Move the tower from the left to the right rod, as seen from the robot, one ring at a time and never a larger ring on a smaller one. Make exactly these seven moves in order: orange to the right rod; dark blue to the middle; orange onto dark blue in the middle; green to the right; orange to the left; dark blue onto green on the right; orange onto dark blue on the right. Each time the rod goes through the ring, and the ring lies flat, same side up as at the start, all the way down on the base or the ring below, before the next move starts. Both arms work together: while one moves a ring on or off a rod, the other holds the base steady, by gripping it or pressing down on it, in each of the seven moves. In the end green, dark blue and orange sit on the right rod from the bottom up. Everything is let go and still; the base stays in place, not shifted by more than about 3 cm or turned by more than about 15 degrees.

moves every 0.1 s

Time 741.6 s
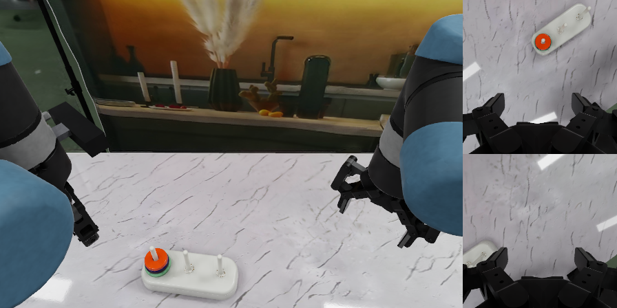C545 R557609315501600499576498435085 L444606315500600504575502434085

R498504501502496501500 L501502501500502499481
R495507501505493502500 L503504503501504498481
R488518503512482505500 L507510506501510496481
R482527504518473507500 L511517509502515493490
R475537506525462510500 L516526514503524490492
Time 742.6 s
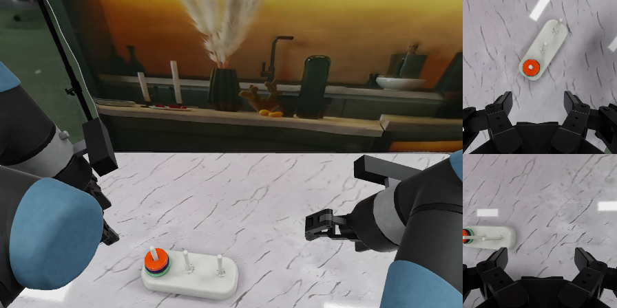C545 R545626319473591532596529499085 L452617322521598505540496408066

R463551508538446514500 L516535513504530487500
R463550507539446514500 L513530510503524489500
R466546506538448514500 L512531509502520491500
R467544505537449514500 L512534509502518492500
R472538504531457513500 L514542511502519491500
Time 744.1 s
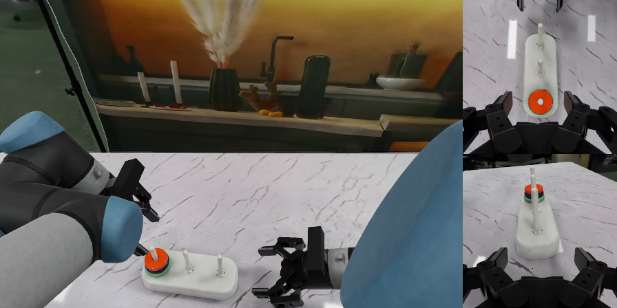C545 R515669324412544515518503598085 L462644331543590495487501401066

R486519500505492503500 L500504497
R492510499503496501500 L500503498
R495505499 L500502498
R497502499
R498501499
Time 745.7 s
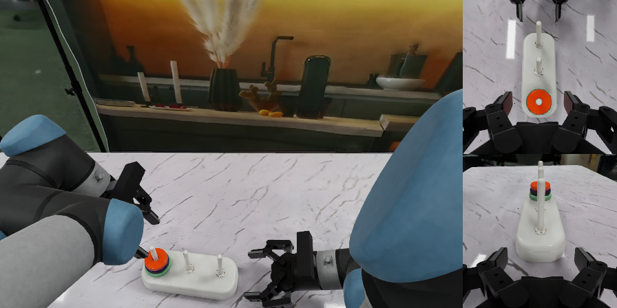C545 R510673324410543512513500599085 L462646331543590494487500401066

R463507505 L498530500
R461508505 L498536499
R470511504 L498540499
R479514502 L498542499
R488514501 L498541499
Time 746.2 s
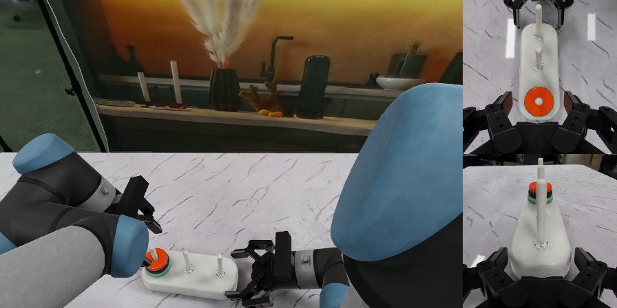C545 R500676326410543512513500599085 L461656331543590494487500401066

R494514500 L498540499
R497511500 L499533499
R499507500 L499526499
R499504500500500500460 L499518499
R500502500500500500460 L499511500
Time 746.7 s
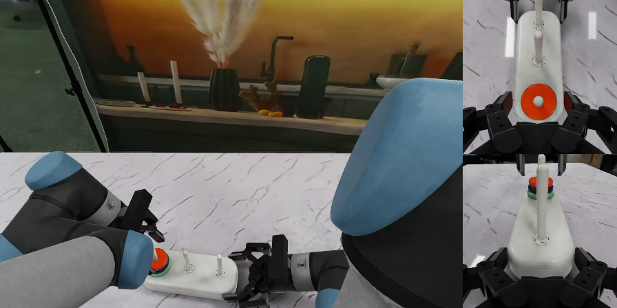C545 R499679326410543512513500599085 L461664331543590494487500401066

R500501500500500500460 L499507500
L499504500
R500501500500500500460 L499503499
R500501500500500500460 L499502499
R500501500500500500460
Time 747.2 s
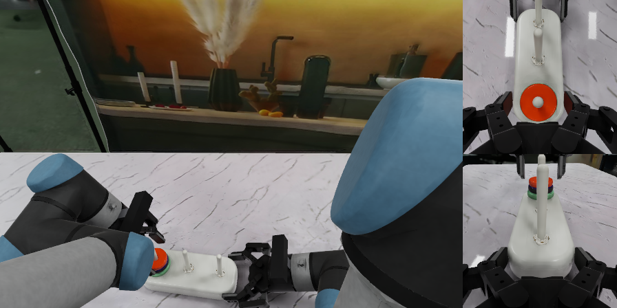C545 R499679326410542512513500599084 L461665331543590494487500401066

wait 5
L500501501
hold
hold
hold
L500500501500501500460
L500499501500501500460
L500499501500500500460
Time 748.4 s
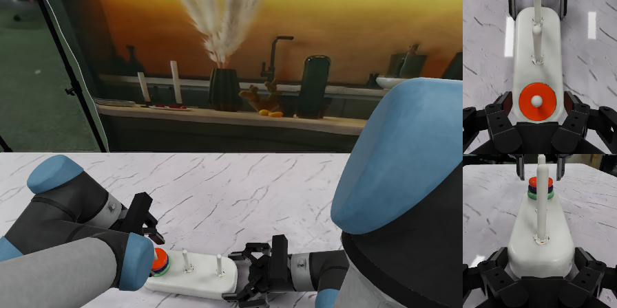C545 R499679326410542512513500599084 L461666330543590494487500401060

hold
L501498501500500500460
L501496500500500500460
L501490500500500500460
L501485500500500500460
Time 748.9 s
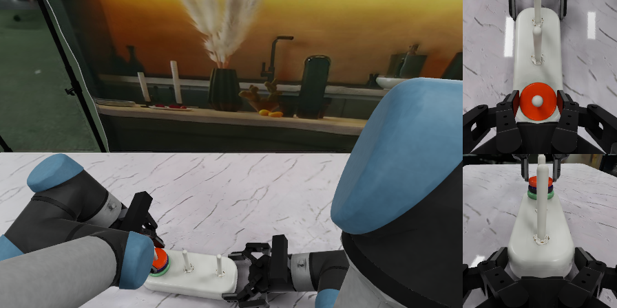C545 R499679326410542512513500599084 L461666330543590494487499401048

L501469500
L501454501
L501442501
L501434500
L501441500
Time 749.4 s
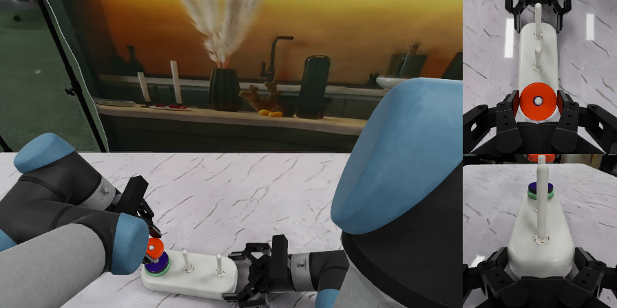C545 R499679326410542512513500599084 L461653331543590493487499401048

L500451500
L507467498
L514480498
L535490495
L553496492
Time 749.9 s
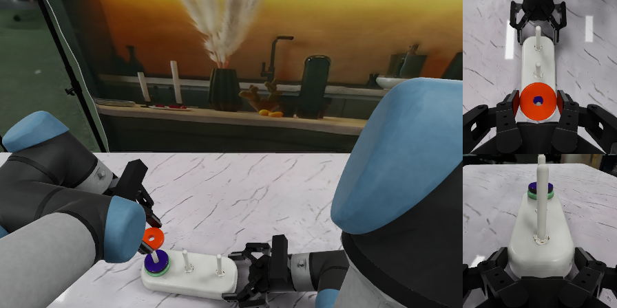C545 R499679326410542512513500599084 L464644330543590493487499401048

L573501489
L587504486
L588506485
L584507485
L564512488
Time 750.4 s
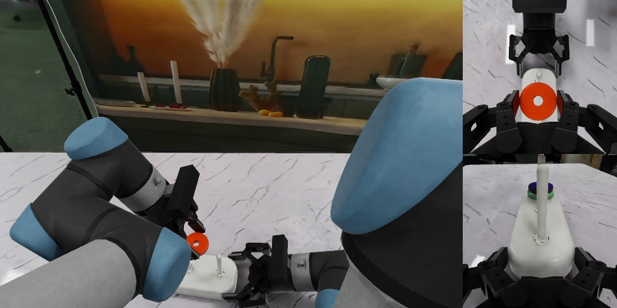C545 R499679326410542512513500599084 L488644327543590494487500401048

L546517491
L527516494
L515512496
L507508497
L503505498
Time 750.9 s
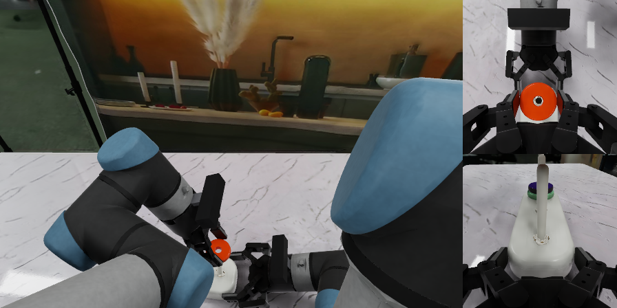C545 R499679326410542512513500599084 L497648326543590494487500401048

L501504498
L500503498
L500502499
hold
hold
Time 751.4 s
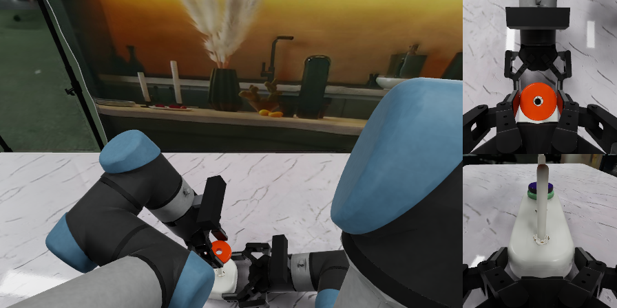C545 R499679326410542512513500599084 L497649326543590494487500401048

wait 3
L499502500
L498504500
L498506500
L498508500
L499508500
L499507500
L499507500
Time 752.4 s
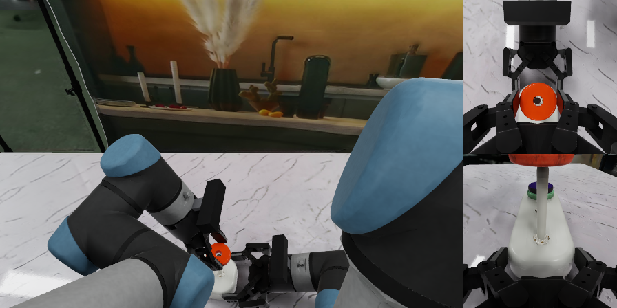C545 R499679326410542512513500599084 L497651325543590494486500401048

L499507501
L499509501
L499512501
L499522500
L499532500
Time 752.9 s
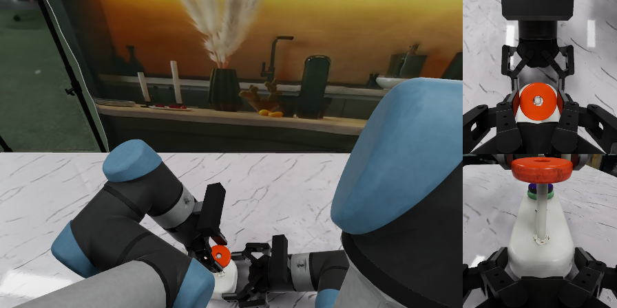C545 R499679326410542512513500599084 L497654326543590494486500401048

L499544499
L499553499
L500551500
L500546500
L500532500
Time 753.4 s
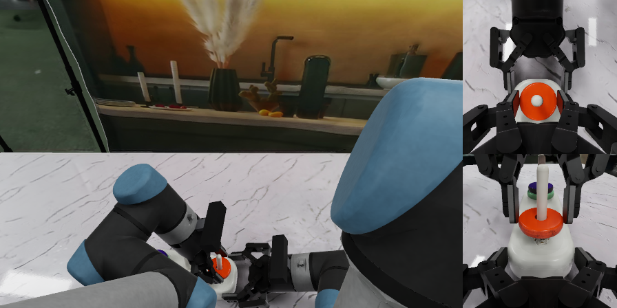C545 R499679326410542512513500599083 L497668326543590494486500401048

L500520500
L500510500500500500522
L500504500500500500522
L500501500500500500522
L500500500500500500522
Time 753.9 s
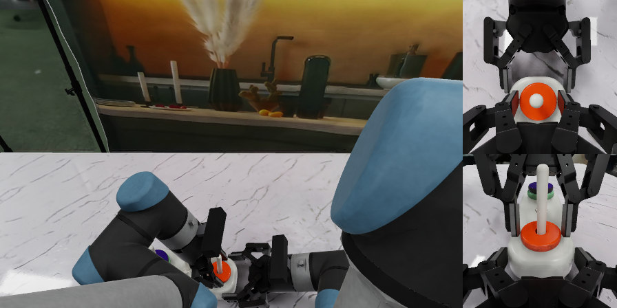C545 R499679326410542512513500599083 L497672326543590494486500401057

L500499500500500500519
L500499500500500500505
hold
hold
L500493500
L500486501
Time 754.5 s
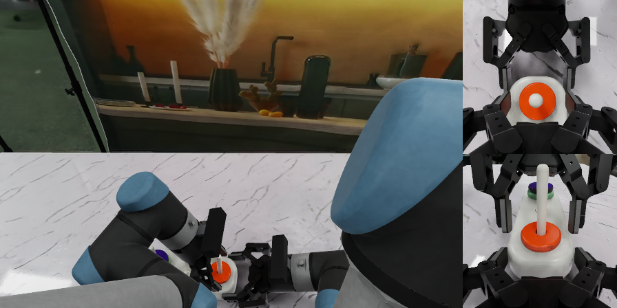C545 R499679326410542512513500599083 L497672325543590494486499401069

L500470501
L500454502
L490451503
L480451505
L459463507
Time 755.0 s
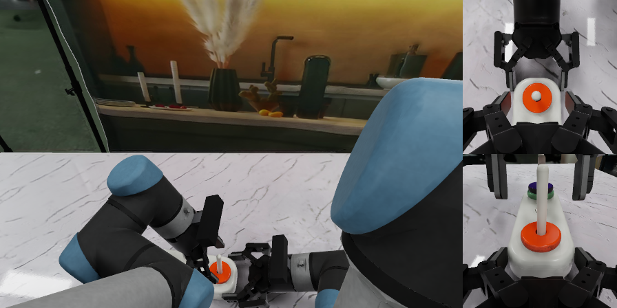C545 R499679326410542512513500599083 L495661326543590493486499401069

L440475510
L424484512
L413491514
L417499513
L424506512
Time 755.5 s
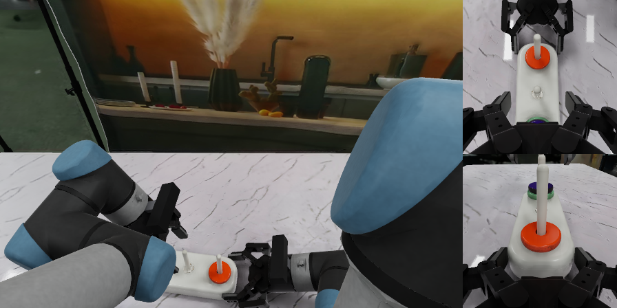C545 R499679326410542512513500599083 L473657329542590493486499401069

L444522509
L462537506
L478539504
L489538502
L494528501
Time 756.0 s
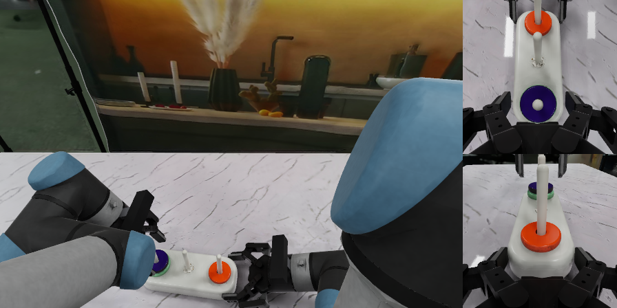C545 R499679326410542512513500599083 L462666330543590494486500401069

L497518500
L499510500
L499505500
L500503500
hold
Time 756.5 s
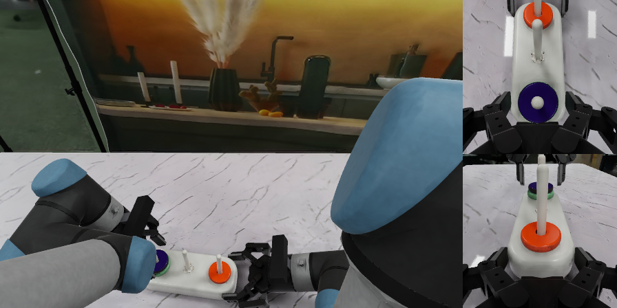C545 R499679326410542512513500599083 L461669331543590494486500401069

hold
hold
hold
hold
hold
L500499500500500500460
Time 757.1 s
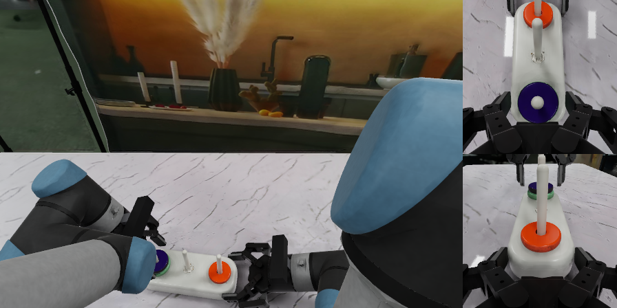C545 R499679326410542512513500599083 L461669331543590494486500401069

L500498500500500500460
L500498500500500500460
L500498500
L500497501500500500460
L501496501501500500460
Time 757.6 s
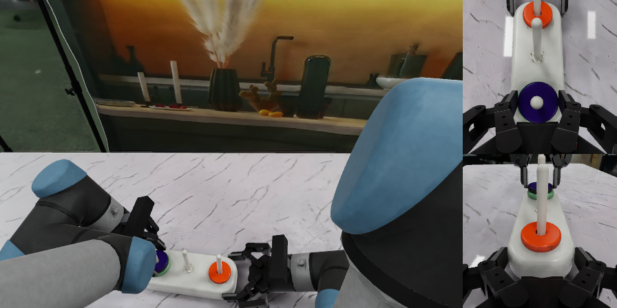C545 R499679326410542512513500599083 L461669330543590494487499401051

L501489501501500500460
L501483501501500500460
L501465501
L501449501
L501436501
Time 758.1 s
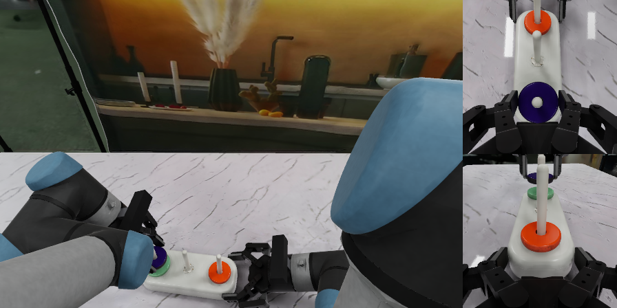C545 R499679326410542512513500599083 L461663330543590494487500401051

L501427501
L501434501
L501444501
L506462500
L511476500
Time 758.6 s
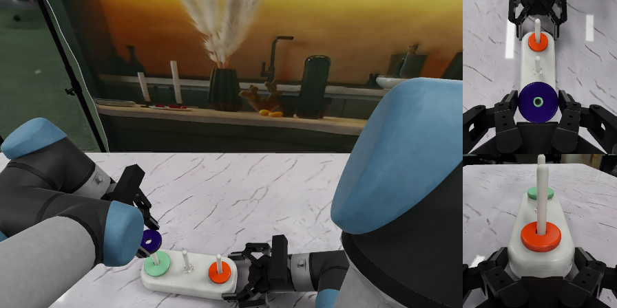C545 R499679326410542512513500599083 L461646330543590494487500401051

L527489497
L541497495
L550503494
L554508493
L544513494
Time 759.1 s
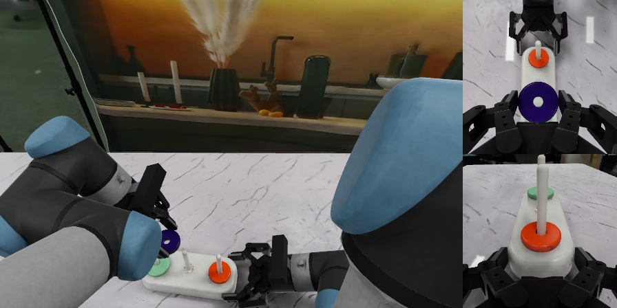C545 R499679326410542512513500599083 L473645329543590494487500401051

L532516495
L520514497
L511510498
L506507499
L503504499
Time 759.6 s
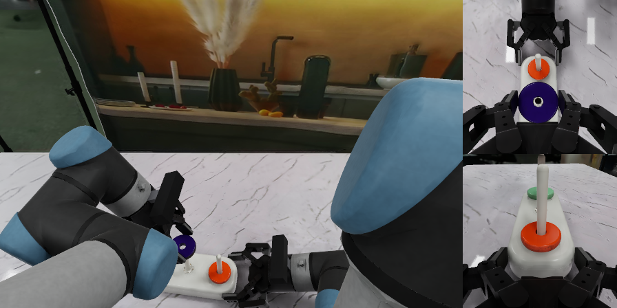C545 R499679326410542512513500599083 L479648328543590494487500401051

L501502499
L501502500
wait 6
L499501500
L499504499
L499506499
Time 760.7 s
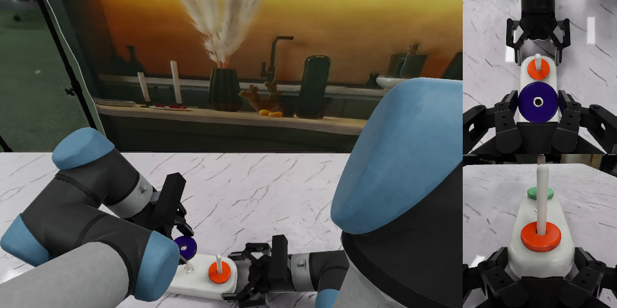C545 R499679326410542512513500599083 L479649328543590494486500401051

L499508499
L499508500
L499507500
L499507500
L499507500
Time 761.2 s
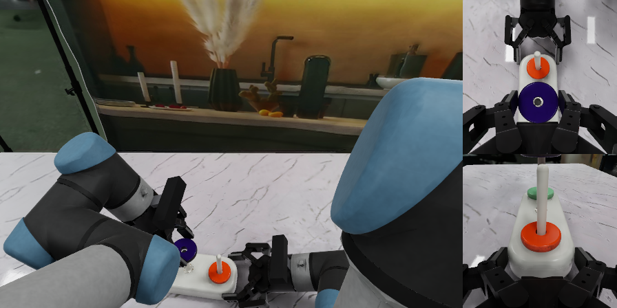C545 R499679326410542512513500599083 L479651328543590494486500401051

L499509500
L499512500
L499522500
L499531500
L499543499
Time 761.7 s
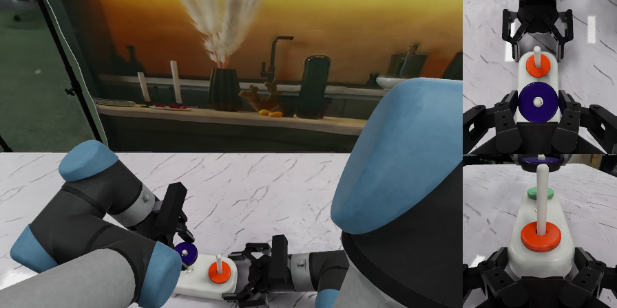C545 R499679326410542512513500599083 L479657328543590494486500401051

L499553499
L500551500
L500546500
L500532500
L500520500
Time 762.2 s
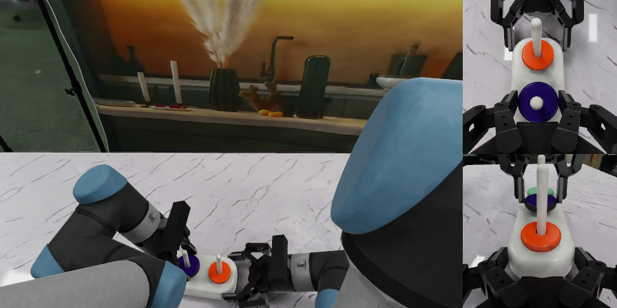C545 R499679326410542512513500599083 L479670328543590494486500401051

L500510500500500499518
L500504500500500499518
L500501500500500499518
L500500500500500500518
L500499500500500500516
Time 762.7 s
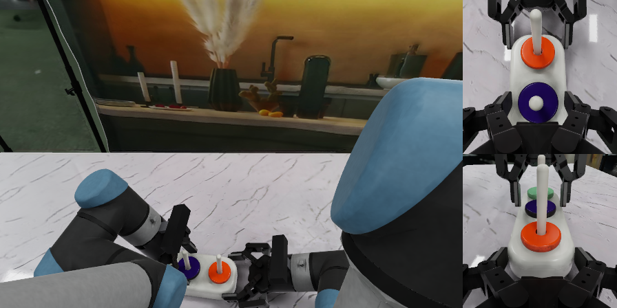C545 R499679326410542512513500599083 L479672328543590494486500401068

hold
hold
hold
L500493500
L500486501
L500470501
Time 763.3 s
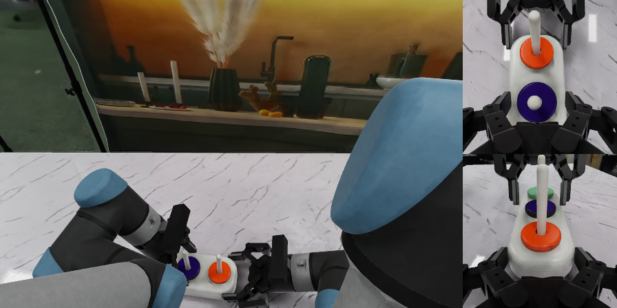C545 R499679326410542512513500599083 L479671328543590494486500401069

L501455502
L509450501
L518450499
L536462497
L553474494
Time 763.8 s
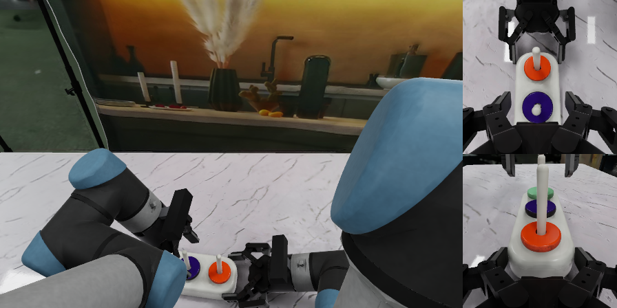C545 R499679326410542512513500599083 L483659327543590494486500401069

L555495494
L552511495
L538531497
L524547498
L513547498
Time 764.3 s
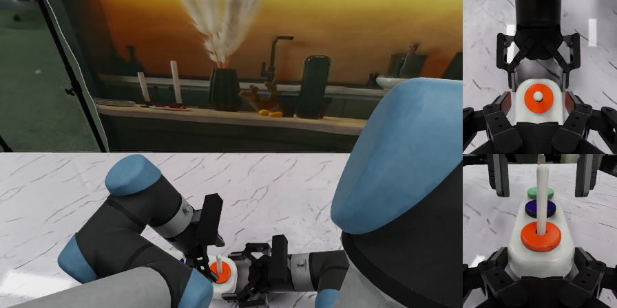C545 R499679326410542512513500599083 L496663326543590494486500401069

L506543499
L503531499
L501520499
L501511499
L501506499
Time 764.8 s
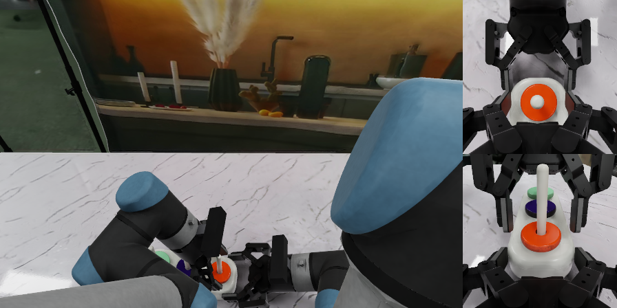C545 R499679326410542512513500599083 L497671326544590494486500401069

L501504500
L500502500
hold
hold
hold
hold
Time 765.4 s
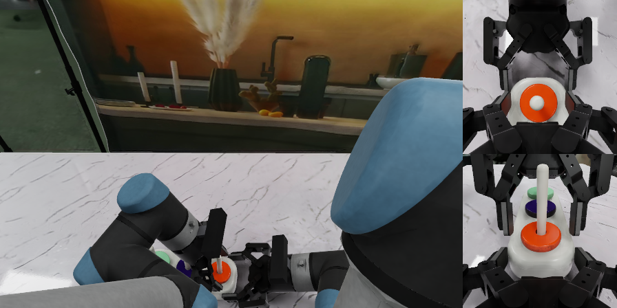C545 R499679326410542512513500599083 L497672326543590494486500401069

L500499500500500500460
L500498500500500500460
L500498500500500500460
L500497500
L501497501500500500460
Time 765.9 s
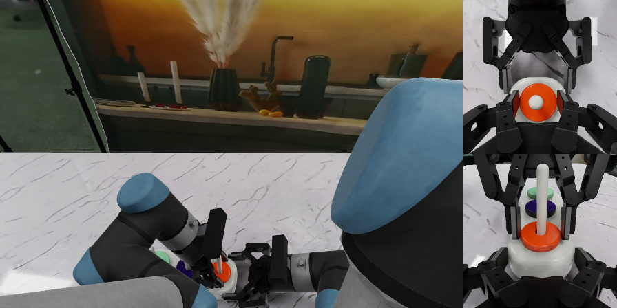C545 R499679326410542512513500599083 L497672325543590494486500401048

L501496501500500500460
L501492501500500500460
L501487501500500500460
L502473501
L502461501
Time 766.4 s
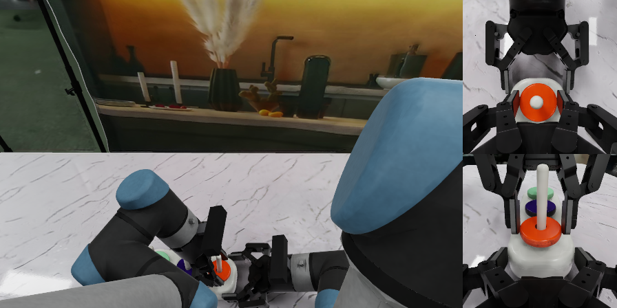C545 R499679326410542512513500599083 L497669325543590494486500401048

L502447501
L501437501
L501434501
L501433501
L501443501
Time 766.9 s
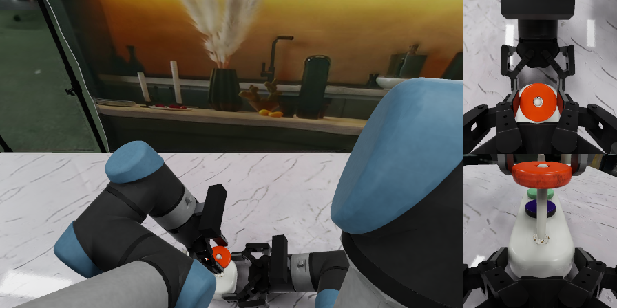C545 R499679326410542512513500599083 L497652326543590494486499401048

L501454501
L495469502
L490482502
L473492505
L459499507
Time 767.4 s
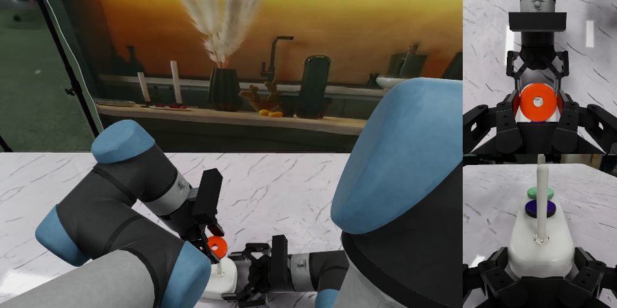C545 R499679326410542512513500599083 L494644326543590494486499401048

L450505508
L446508508
L456513506
L468516504
L481514502
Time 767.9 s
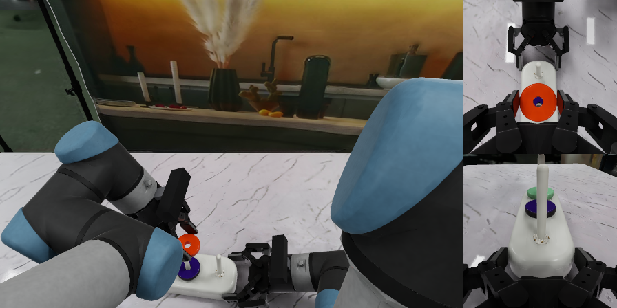C545 R499679326410542512513500599083 L481646328543590494486500401048

L490511501
L495507500
L498505500
L499503500
L500502500
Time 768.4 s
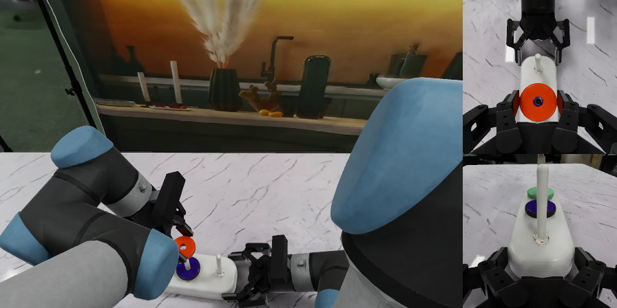C545 R499679326410542512513500599083 L479649328543590494486500401048

hold
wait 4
L500504499
L499508499
L499509499
L499509499
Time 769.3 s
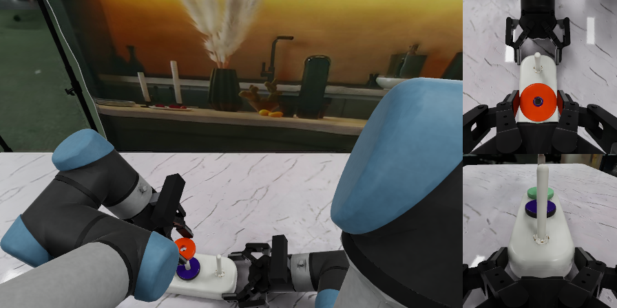C545 R499679326410542512513500599083 L479650328543590494486500401048

L500508500
L500507500
L500510500
L500512500
L500520500
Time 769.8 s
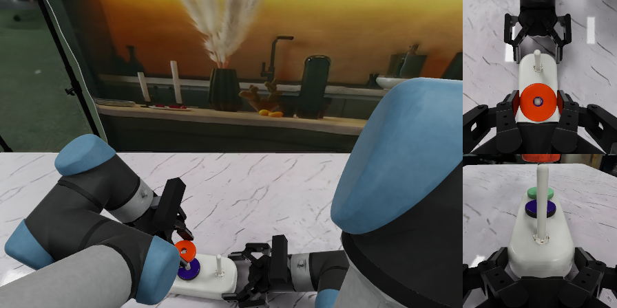C545 R499679326410542512513500599083 L479653328543590494486500401048

L500528499
L500537499
L500545499
L500543500
L500539500
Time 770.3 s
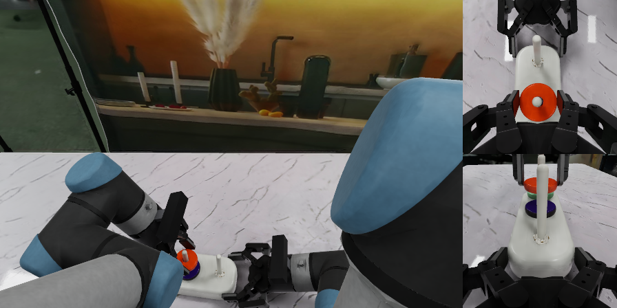C545 R499679326410542512513500599083 L479663328543590494487500401048

L500527500
L500517500
L500509500500500500528
L500503500500500500528
L500501500500500500528
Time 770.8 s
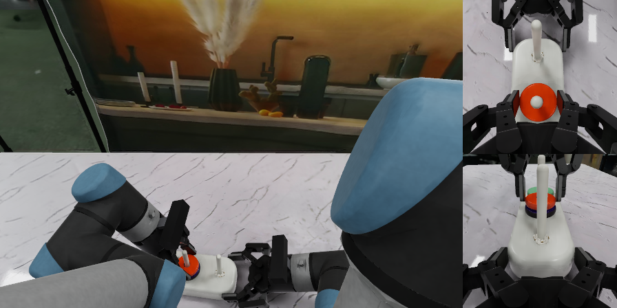C545 R499679326410542512513500599083 L479669328543590494487500401049

L500500500500500500528
L500499500500500500524
L500499500500500500510
hold
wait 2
L500492500
